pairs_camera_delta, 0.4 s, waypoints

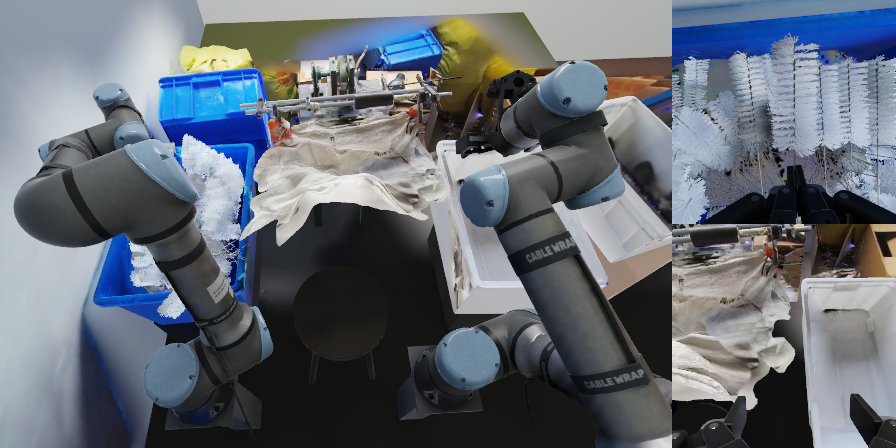R 320 -153 794, 0 9 100, 100 -2 0, 88. L -544 -143 1144, 1 55 83, 2 -83 55, 3. Camera 994, -1 -55 -83

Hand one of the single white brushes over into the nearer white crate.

L: position x=+0 y=-5 z=-8 rotation rx=+0.2 ry=-0.1 rz=+0.0 grip=-3
